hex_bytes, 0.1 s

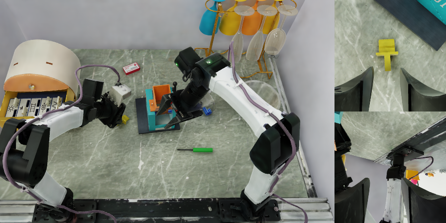R 18 731 417, -42 90 -12, 51 12 -85, 44. L -164 899 518, 48 74 47, 71 -1 -70, 37. Camera 960, 3 85 52, 100 -3 0

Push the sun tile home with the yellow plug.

8008008008008008007CA7E17EE85F8498367E9910
